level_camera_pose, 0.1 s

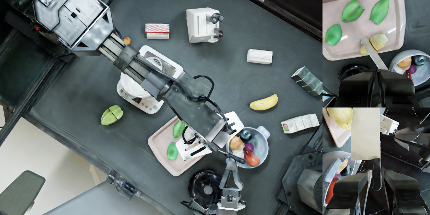R 182 615 -85, 3 18 98, -35 -92 17, 13. L 120 601 -36, 17 97 -15, 87 -8 49, 0. Camera 731, -1 99 10, 100 1 0
R545654229503518598465408517013 L530650241517597485587492549000

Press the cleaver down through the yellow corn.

R546655229503518598465408518000 L530654241515598486587493549001
